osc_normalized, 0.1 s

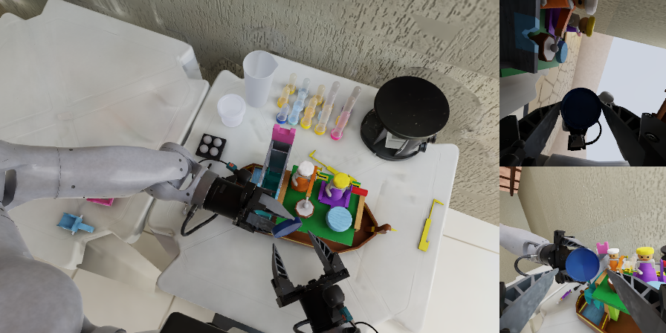R 241 -24 250, 75 66 1, 64 -73 -24, 74. L 263 2 252, -8 -99 -10, 23 -11 97, 59. Camera 100 12 897, 37 13 -92, 34 -94 0

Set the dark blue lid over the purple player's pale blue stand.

[0.017, 0.008, -0.007, -0.001, 0.007, -0.003, -0.78, 0.000, 0.000, 0.000, 0.000, 0.000, 0.000, 0.55]
